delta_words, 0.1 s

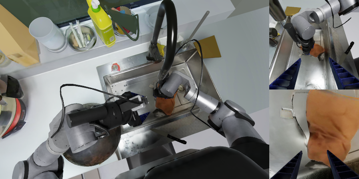R 179 887 147, -3 100 -1, 99 2 -12, 62. L 44 553 60, 75 59 28, 35 0 -94, 70. Camera 937, 0 97 22, 100 0 0

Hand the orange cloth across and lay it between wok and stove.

R left 4 down 5 near 1 tipaway 0 close 1 L right 6 down 1 near 1 cw 1 close 1
